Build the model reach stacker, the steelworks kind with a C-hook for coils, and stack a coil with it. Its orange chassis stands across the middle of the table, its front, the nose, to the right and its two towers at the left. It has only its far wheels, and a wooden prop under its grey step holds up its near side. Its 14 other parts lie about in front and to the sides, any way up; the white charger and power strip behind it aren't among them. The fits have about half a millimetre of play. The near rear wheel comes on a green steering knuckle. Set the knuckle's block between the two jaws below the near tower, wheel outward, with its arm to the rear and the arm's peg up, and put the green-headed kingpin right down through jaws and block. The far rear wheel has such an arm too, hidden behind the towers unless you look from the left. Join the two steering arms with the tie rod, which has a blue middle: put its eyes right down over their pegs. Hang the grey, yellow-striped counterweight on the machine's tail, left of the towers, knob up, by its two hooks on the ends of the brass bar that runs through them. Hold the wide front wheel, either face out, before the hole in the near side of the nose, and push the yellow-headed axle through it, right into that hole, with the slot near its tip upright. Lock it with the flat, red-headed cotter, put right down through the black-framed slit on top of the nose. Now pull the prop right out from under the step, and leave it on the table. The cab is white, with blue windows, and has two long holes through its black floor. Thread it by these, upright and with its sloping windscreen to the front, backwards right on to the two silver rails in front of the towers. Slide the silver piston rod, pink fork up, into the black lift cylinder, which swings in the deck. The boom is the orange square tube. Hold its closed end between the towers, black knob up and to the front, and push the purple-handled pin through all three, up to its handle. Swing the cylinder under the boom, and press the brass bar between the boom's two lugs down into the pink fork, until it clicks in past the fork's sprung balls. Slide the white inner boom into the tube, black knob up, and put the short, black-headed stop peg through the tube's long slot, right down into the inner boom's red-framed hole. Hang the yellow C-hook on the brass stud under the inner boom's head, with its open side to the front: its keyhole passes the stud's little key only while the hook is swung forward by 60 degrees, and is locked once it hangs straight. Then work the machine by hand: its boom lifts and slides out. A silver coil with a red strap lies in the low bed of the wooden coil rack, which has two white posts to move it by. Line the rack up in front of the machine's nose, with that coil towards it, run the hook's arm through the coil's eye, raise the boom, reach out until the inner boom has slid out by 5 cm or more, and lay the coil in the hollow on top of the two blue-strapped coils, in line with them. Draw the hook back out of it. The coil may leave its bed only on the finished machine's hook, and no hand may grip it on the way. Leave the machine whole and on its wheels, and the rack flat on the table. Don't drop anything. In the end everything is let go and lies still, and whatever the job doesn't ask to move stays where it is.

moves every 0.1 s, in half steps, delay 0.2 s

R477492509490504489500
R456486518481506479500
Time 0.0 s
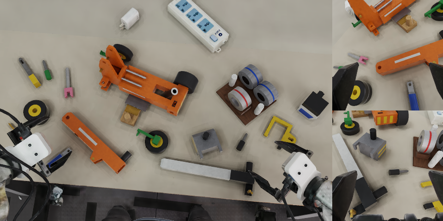C571 R551710293436547560565493575082e568691222 L443701304553557562552536423082e421690232

R425478525469510466500
R411478529460514459500
R402492522453514456500
R405514512447514455500
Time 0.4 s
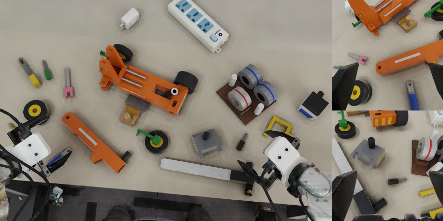C571 R542704299446560559567489573082e570687232 L443701304553557562552536423082e421690232

R409544499448508461500
R412552492453498466500
R408566489464488485500
R410568495477482493500
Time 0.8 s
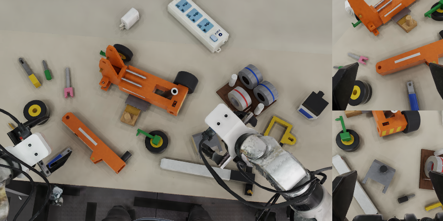C571 R523701305465581547568488573082e564677261 L443701304553557562552536423082e421690232

R415568502490478501500e461508526
R417566510497474507500e467504521
R435552509501478508500
R451538507501484506500
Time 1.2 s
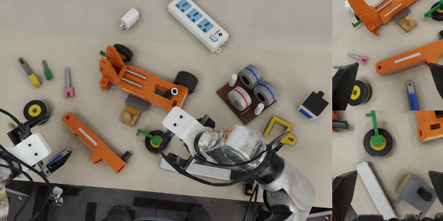C571 R506714302462588528557499582082e554677270 L443701304553557562552536423082e421690232

R475516510502492502500
R489504508
R497496508
R497492508
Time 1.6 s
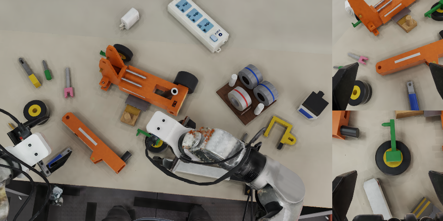C571 R498721303456587523550502587082e551679272 L443701304553557562552536423082e421690232

R497492508
R497492508
R499494506
R499496504
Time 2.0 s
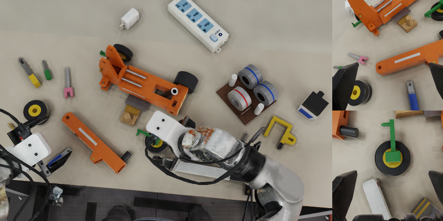C571 R498720303457587524550501587082e551679272 L443701304553557562552536423082e421690232

hold
hold
hold
hold
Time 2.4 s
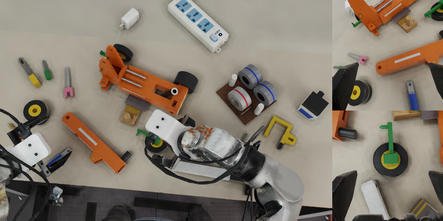C571 R498720304457587524550500587082e550678272 L443701304553557562552536423082e421690232

R492520503
R487536508
R485542508
R491540507500500500500
R493534505
R493530505
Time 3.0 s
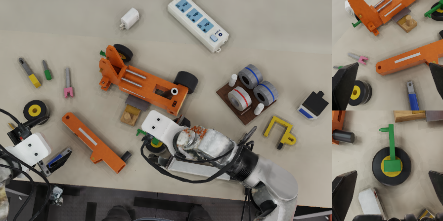C571 R495725305456586525549500587082e548680272 L443701304553557562552536423082e421690232

R494526503
R496520503
R496520501
R494520499
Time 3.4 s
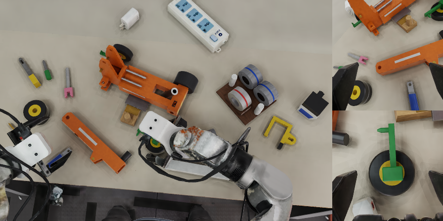C571 R494729306456586525549500587082e546682272 L443701304553557562552536423082e421690232

R494520501
R496516501
R498510498
R501506496
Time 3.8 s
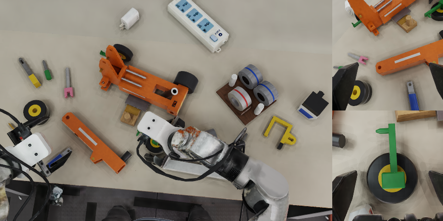C571 R493731307456586525549500587082e545683272 L443701304553557562552536423082e421690232

R501506496498498500460
R501506496498498500460
R501506496500500498473
R502504498500500498485
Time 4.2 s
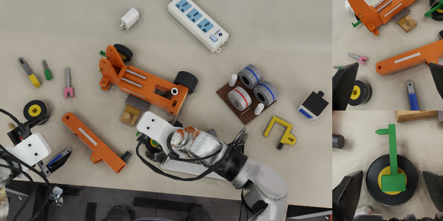C571 R493732307456586525548500587062e545683272 L443701304553557562552536423082e421690232

R501502496498500500485
R501504496498500500485
R501502496
R502502498
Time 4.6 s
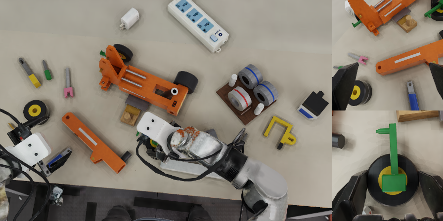C571 R492732307456586525548500588055e545683272 L443701304553557562552536423082e421690232

R502502498
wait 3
R502490500
R500480500
R493456505495502509490
R480434513495504519490
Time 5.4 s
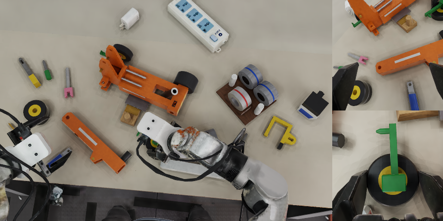C571 R493732306456587524548500587055e545683272 L443701304553557562552536423082e421690232

R465412521489506536490
R457404524482508547490
R455400525478508556490
R455396525476508560490
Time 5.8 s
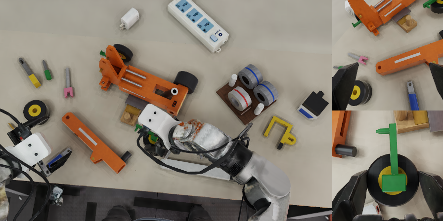C571 R491723307448583519551512585055e545680274 L443701304553557562552535423082e421690232

R461396524479504562490
R467398523478504560490
R474414518485502549490
R480430515491502538490
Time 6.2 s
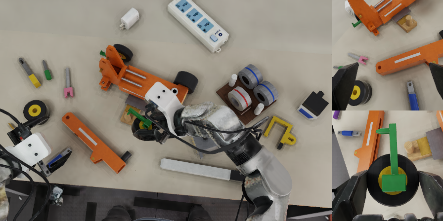C571 R485710310425566510547542578055e545678275 L443701304553557562552535423082e421690232

R485452510499500524490
R487466508504498514490
R489474506505498507490
R491478505505498505490
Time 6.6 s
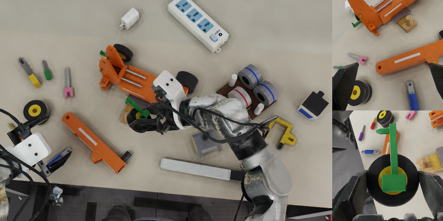C571 R483703312415552507540556573055e545677275 L443701304553557562552535423082e421690232

R491478505507498505490
R490478503507498505490
R492484503505498505490
R494488501
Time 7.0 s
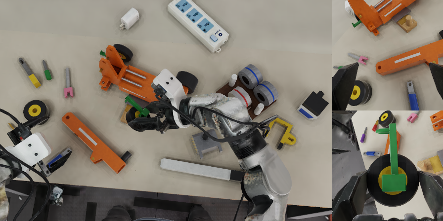C571 R483701312414551507539556574055e544676275 L443701304553557562552535423082e421690232

R498492502
hold
hold
hold
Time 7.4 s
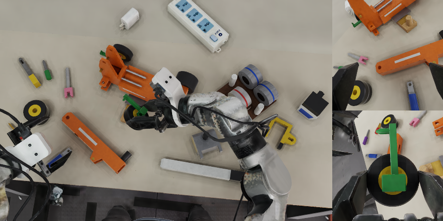C571 R482700312413549507537555575055e544676275 L443701304553557562552535423082e421691232

hold
L528500500507500489500
L557502502513502478500
L595500503521504463500
L616498504528508456500
L620492505529512447500
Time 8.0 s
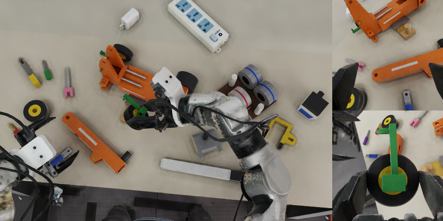C571 R482699313413549507537555575055e544676275 L449701304557549566557534425082e424695231

L614490508529516445500
L594488511525522446500
L576488511523526446500
L552488509516524457494
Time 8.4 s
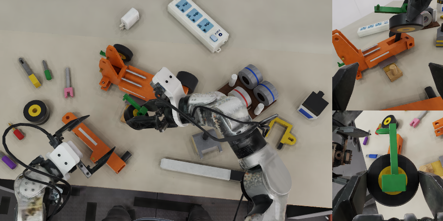C571 R482699313413549507537555575055e544676275 L467700306571516568563526427082e435705230

L535490503511522466494
L520492497508514483500
L514494496505508489500
L513492494503506495500
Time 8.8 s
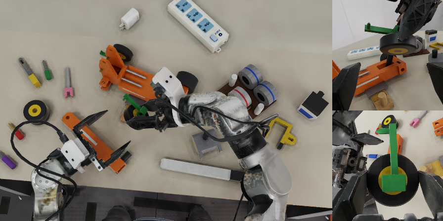C571 R482699313413549507537555575055e544676275 L474699308579493560561519423077e442710235

L512492496501504496500
L512492496
L512492496
L510492497
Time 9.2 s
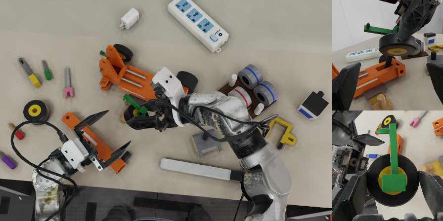C571 R482699313413549507537555575055e544676275 L474699308580491560560518422077e443710235

L506496497
L504498499
hold
hold
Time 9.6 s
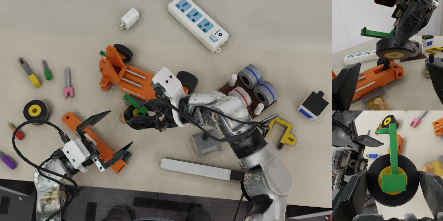C571 R482699313413549507537555575055e544676275 L475698307581490558559518421077e443710236

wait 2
L514498510
L525496519
L531498522
L520504513
L518504510
